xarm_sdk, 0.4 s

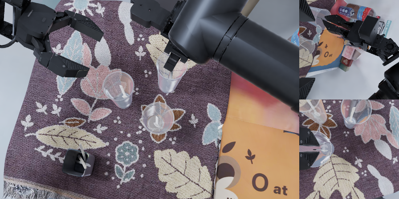R 500 -2 211, 4 11 -99, 95 -32 0, 12. L 427 151 343, -14 -92 -37, -91 -2 40, 108. Camera 206 3 923, 24 5 -97, 19 -98 0
right.set_servo_cartesian([499.6, -2.0, 211.0, 180.0, -6.9, 71.5])
right.set_gripper_position(91)
left.set_servo_cartesian([426.5, 150.8, 342.5, 132.2, -57.0, -46.1])
left.set_gripper_position(850)

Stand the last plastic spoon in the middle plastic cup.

right.set_servo_cartesian([487.3, -40.5, 276.3, 179.8, -6.7, 71.7])
right.set_gripper_position(609)
left.set_servo_cartesian([426.6, 150.9, 342.5, 132.2, -57.0, -46.0])
left.set_gripper_position(846)
